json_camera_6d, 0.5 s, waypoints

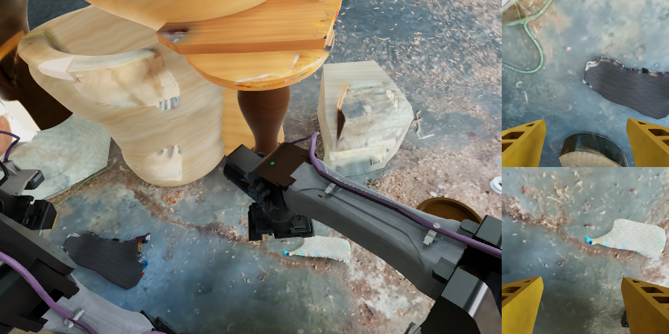R 62 133 594, 11 51 86, 99 -9 -7, 69. L -478 122 619, -3 50 87, 100 0 4, 70. Camera 712, -8 -56 -82
{"right": {"position": [0.062, 0.133, 0.594], "rotation": [-0.039, -0.858, 0.512, 0.993, -0.090, -0.074], "gripper": 0.069}, "left": {"position": [-0.478, 0.122, 0.619], "rotation": [-0.019, -0.867, 0.498, 0.999, -0.002, 0.035], "gripper": 0.070}}

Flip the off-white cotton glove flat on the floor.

{"right": {"position": [0.061, 0.135, 0.592], "rotation": [-0.028, -0.857, 0.514, 0.996, -0.067, -0.056], "gripper": 0.070}, "left": {"position": [-0.478, 0.122, 0.619], "rotation": [-0.019, -0.867, 0.498, 0.999, -0.002, 0.034], "gripper": 0.070}}
